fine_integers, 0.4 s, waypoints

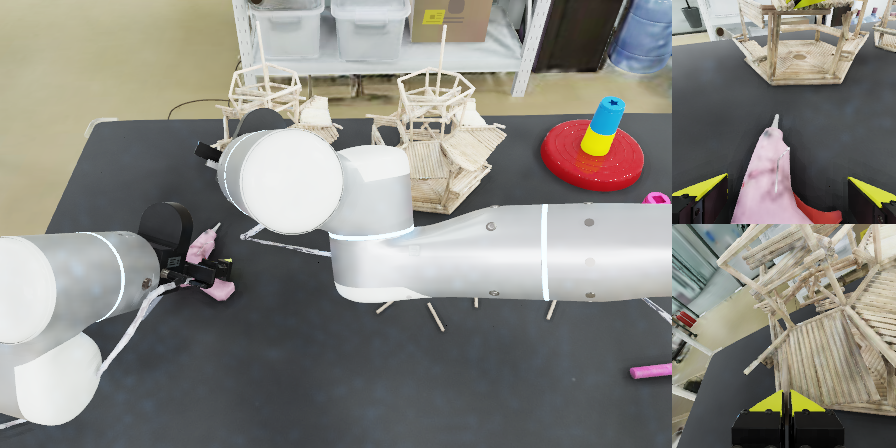R 735 216 111, 73 35 -59, -3 -84 -54, 3. L 627 265 16, 66 -25 -71, -35 -94 0, 84. Camera 94 41 690, 67 2 -74, 0 -100 -2
73515,21581,11063,-24017,3434,-10209,301,62670,26481,1625,27394,-4946,11309,8428

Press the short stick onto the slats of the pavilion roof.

73857,21360,11374,-24286,3306,-9384,0,62668,26480,1623,27395,-4945,11307,8500
